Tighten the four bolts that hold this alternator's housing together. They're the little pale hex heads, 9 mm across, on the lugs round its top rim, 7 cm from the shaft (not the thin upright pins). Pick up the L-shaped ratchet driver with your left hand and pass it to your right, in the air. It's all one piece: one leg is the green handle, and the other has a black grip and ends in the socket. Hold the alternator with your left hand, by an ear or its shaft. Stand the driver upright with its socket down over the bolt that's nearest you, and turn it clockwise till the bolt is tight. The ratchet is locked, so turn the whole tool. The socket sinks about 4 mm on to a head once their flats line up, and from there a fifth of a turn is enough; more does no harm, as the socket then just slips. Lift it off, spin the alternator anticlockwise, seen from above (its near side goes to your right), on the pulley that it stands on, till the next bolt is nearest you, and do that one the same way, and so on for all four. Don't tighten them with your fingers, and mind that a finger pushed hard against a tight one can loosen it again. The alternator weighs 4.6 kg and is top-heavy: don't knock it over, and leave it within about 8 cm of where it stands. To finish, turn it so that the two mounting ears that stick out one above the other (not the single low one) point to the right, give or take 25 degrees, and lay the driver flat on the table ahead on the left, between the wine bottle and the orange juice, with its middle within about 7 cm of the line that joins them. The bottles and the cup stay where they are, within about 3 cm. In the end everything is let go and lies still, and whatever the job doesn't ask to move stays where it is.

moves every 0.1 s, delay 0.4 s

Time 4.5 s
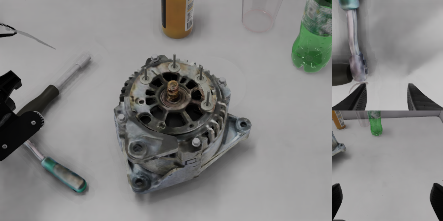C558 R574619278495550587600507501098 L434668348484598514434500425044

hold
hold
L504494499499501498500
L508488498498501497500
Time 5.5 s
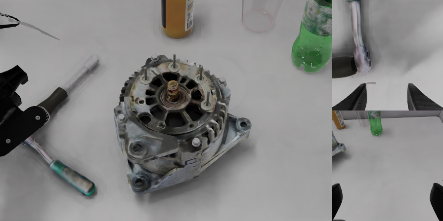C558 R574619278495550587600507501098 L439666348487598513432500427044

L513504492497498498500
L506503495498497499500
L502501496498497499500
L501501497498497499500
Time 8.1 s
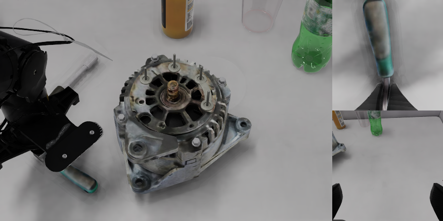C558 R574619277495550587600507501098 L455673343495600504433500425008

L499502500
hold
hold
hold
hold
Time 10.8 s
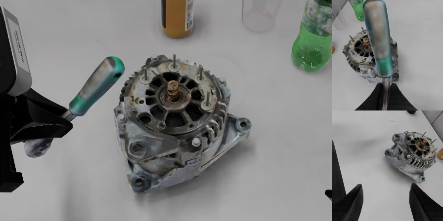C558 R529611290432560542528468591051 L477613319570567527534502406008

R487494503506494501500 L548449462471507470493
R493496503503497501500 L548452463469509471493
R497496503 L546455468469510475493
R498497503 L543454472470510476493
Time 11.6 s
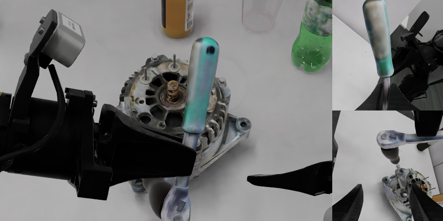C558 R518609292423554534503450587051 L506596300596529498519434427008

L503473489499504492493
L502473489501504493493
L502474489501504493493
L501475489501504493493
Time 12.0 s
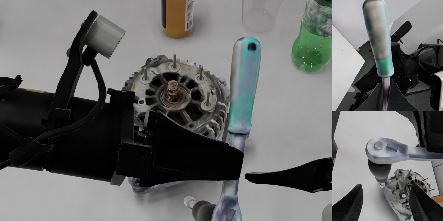C558 R517609292422553533503450587051 L513592297598519491511420441008

L501478490501504494493
L500484493501503496493
L499490495
L499496498
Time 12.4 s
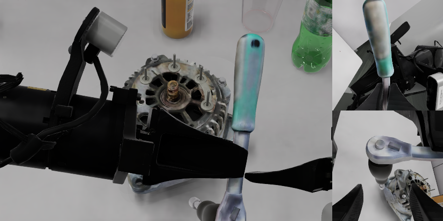C558 R517608292422553534504451587051 L514591297598517490509419442008

hold
hold
hold
L504499502
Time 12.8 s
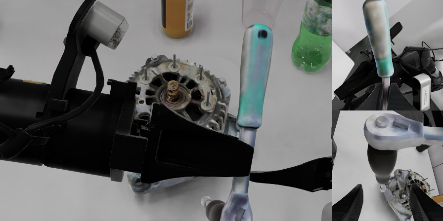C558 R517608292422553534504450587051 L514586295598513487503419441008

L509498503
L518498504500499500493
L526502507
L524505509499497501493
L518506509499497501493
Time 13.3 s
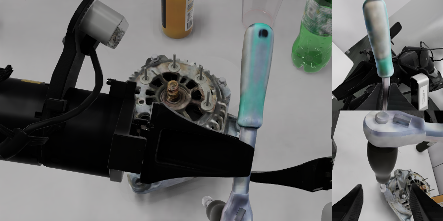C558 R517608292422553534504450587051 L514585294598513487502419441008

R500500500500500500460 L510506508499497501493
R500500500500500500460 L506505507
R500500500500500500464 L503504506
R500499501500501500476 L503505505
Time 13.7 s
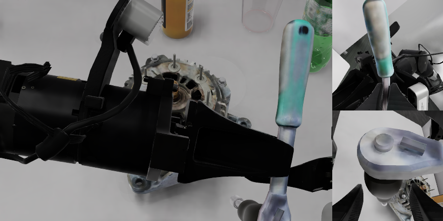C558 R517608292422553534504450587051 L521584293598512486501419441008

R500499501500501500476 L503505506
R500499501500500500476 L503505505
L502505505
L502504505
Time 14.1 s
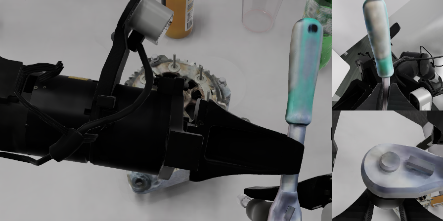C558 R517609292422553533504451587025 L522584294598512487502419441008

L502504504
L501504503
L501503503
L501503502
L501503502
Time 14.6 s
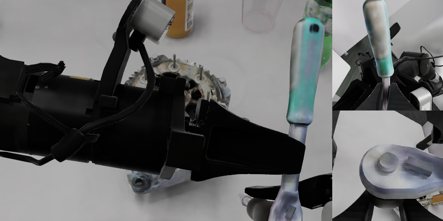C558 R518609292423554534504451587025 L523584294598512487502420440008

L501503502
L500503502
L500503501
L500503501
L500502501
L500502501
L500503501
L500502501
L500502501
L500502501
L500502501499500501537
L500502501499500501537
L500502500500500500527
L498499495502502500508
L498498494502503500500
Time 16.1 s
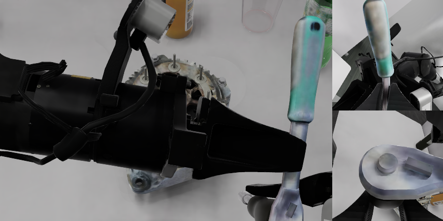C558 R518609293423554534504451587025 L523584295599512488502420441012

L498499494502502500500
L498499495
L491499498502500500500
L484500501501497500500
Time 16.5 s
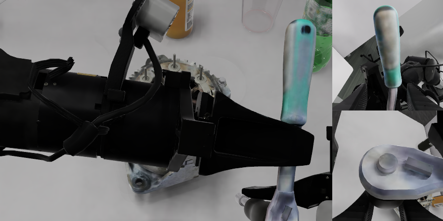C558 R517609292423555532502451587025 L524585297599512490505418443043

L471509516507493505500
L461519530514490510500
L458533544521492517500
L460543551525495522500
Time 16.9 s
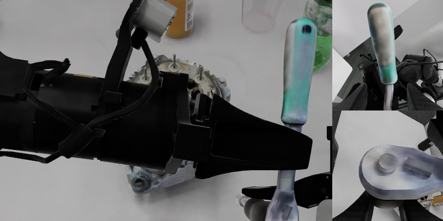C558 R517609292423555532503452587025 L522585296599512490504419442043

R501499510499503500490 L466549555526501526500
R501497519497505500490 L471552559525504528500
R503494542492507503490 L476554557523509529500
R504493559486508504490 L479554556522513529500
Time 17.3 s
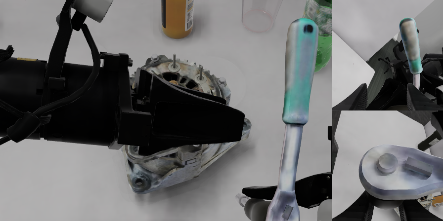C558 R517609292423554533503452587025 L511590307597523502518431430043

R504495566480504510490 L484553552521516528500
R503499566476500515490 L487552549520518527500
R502503551477495519490 L492548541519520524500
R500506537479492521490 L496544535517520522500
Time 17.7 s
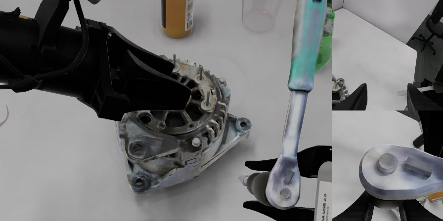C558 R518607301424554535510456589025 L502606326587549507529461412043

R499509519485492516490 L501533522512516516500
R498510507489493512490 L504522512508513512500
R498506499495494506490 L504512504504507506500
R499502496498495503490 L502505502502503503500
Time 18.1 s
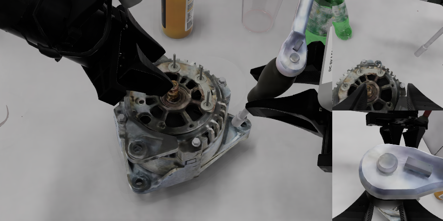C558 R520607323416548526520482596025 L499623341571570504515490402043

R499500495500496502490 L501503502
R499499495500497502490 L501502502
R499499496500497502490 L501502502
R499500495500497501490 L501502501
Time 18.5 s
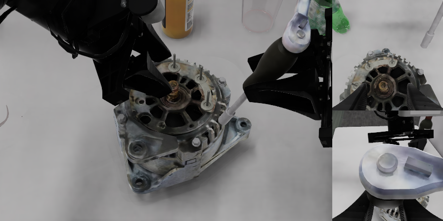C558 R520610327410541518518496598025 L499629345562578502502501400043

R500501496499497501490 L501502501
R500501497
hold
hold
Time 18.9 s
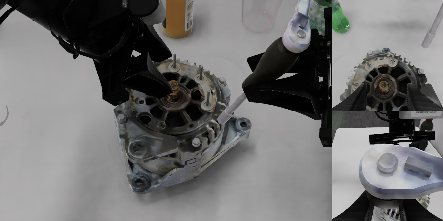C558 R520610327410540517517496598025 L499630346562579502502501400043

hold
hold
L501506502
L501512503
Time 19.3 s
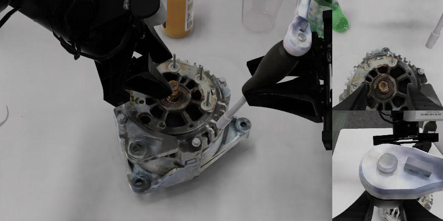C558 R520610326409539515515497599025 L499630345562579501501501400043

R499503502500499501490 L506523505
R498506504499498501490 L511531507
R497510506499497502490 L513529505
R495512506499497502490 L512522503
R494511503 L507511501500499499460
R492508500 L503505501500499499460
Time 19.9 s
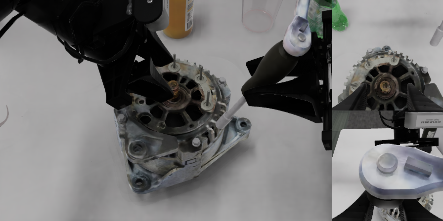C558 R520610326409539514514497599025 L500634346561579501501501400043

R491507497 L501502501500499499471
R491508496 L501502501500499499487
R494508497 L501502501500499499486
R497506498 L501502501500499499486
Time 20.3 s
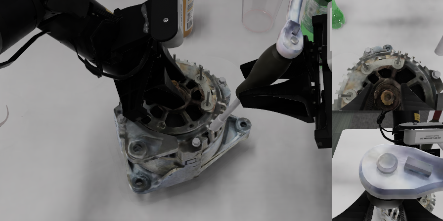C558 R519614328408537512512499599025 L503641347561579501500501400021

R498504499 L501502501
R498503499 L501502501
R498503499 L501502501
R498503499 L501502501
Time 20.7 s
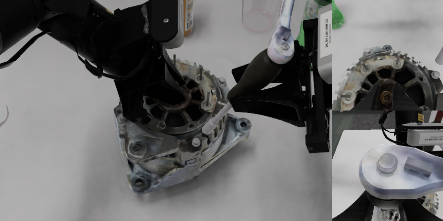C558 R517615328408536511511498599025 L503641347561579501500501400014

R499503499
R500502499
hold
hold
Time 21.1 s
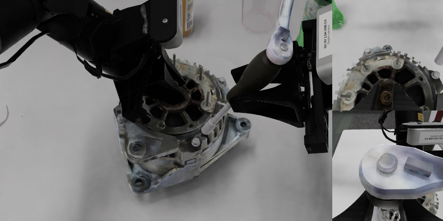C558 R517616328408537511511498599025 L503641347561579501500501400014

hold
hold
hold
R496504498501496497490
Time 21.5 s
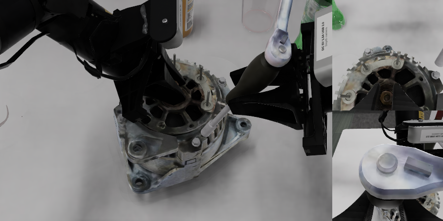C558 R516616327408537511512498599025 L503641347562579501500501400014

R491509496502493495490
R492511497502494496490
R495510499502496497490
R498506501
R499504502
R499503502
R500502501
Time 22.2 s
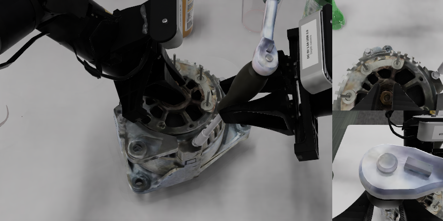C558 R514619326408540506506498600025 L503641347562579501500501400014

R500502501
R500502502
R500502502
R500502501
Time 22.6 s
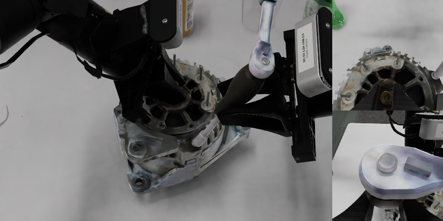C558 R514620326409540506505497600025 L503641347562579501500501400014

R500502501
R500502501
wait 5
R499501501
R499502502
R498502502
R497502502
R495502502500501498490
R494502501499501497490
R492502501498501494490
R491502500498501491490
R492501500498501490490
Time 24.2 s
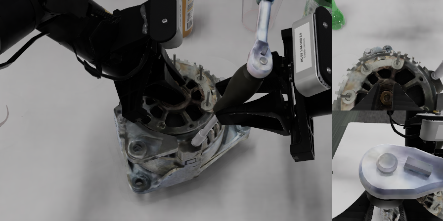C558 R513620326409541506504496600025 L503641347562579501500501400014

R493502499497501490490
R494502498497501491490
R495502498497501492490
R497502498498501495490
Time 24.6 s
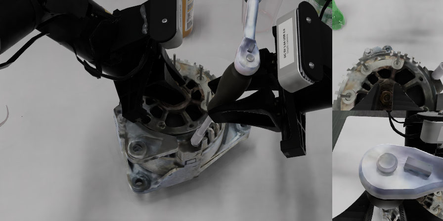C558 R511620327412547505504496600025 L503641347562579501500501400014

R499502498498501497490
R500502498
R500502498
R501502498
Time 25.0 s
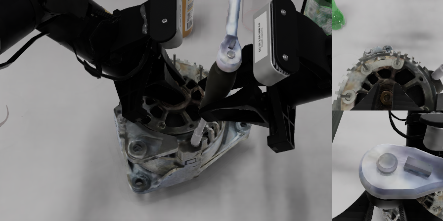C558 R509620327417555505504497600025 L503641347562579501500501400014

R501502498
R500501498
R500501498
R500501497
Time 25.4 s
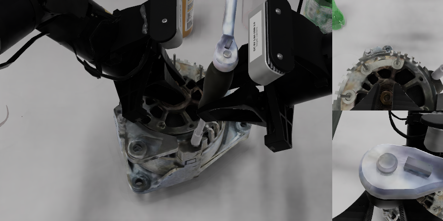C558 R509620327417556505504497600025 L503641347562579501500501400014

R501501498
R501501498
hold
hold
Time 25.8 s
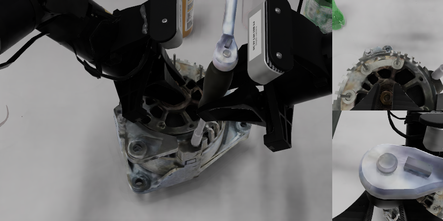C558 R509620327418556505505498600025 L503641347562579501500501400014

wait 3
R499501500499505499490
R498500501498509498490
R496500503497519496490
R494500504496527494490
R494499505496532494490
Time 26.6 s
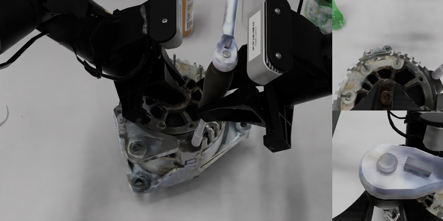C558 R509620327418557506506498600025 L503641347562579501500501400014

R494499505496535495490
R497499505497536498490
R499498505498536501490
R501499503498536502490
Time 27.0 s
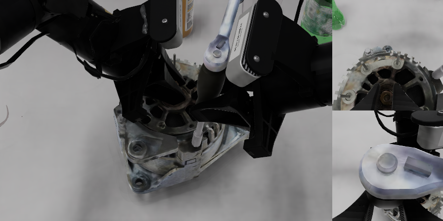C558 R507620328424561521526499597025 L503641347562579501500501400014

R501500502497531502490
R501499501498525503490
R502500501498527503490
R502500501498529503490
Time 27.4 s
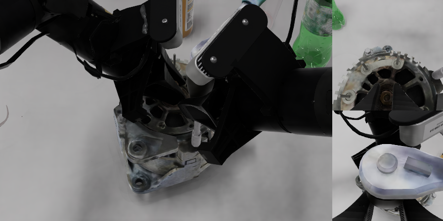C558 R506620329440565546560499580025 L503641347562579501500501400014

R502500501498526503490
R502499501498522503490
R502497501497509503490
R501494500498498502490
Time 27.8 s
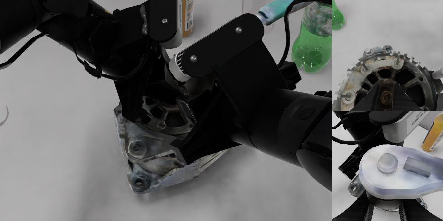C558 R506620330458565563582498557025 L503641347562579501500501400014

R500489499498494501490
R499485498499493501490
R502479496499496501490
R505473493
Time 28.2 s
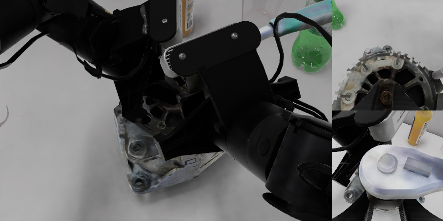C558 R506620331465565568589499546025 L503641347562579501500501400014

R506474494
R505475496501501504490
R503475497502501504490
R502475498503501505490
